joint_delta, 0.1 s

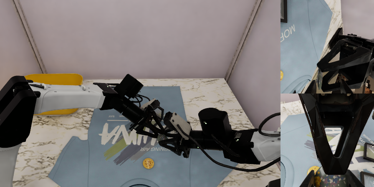R joints 51 74 28 19 -14 -7, 204 -89 134, 36 82 -44, 92 -40 0, 42. L joints -51 118 90 -24 52 -46, 219 -68 150, -36 -79 -50, -19 -46 87, 35. Camera -156 3 642, 77 -1 -64, -1 -100 1

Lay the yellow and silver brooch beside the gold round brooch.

R499501501495502499495 L494505479530491492501
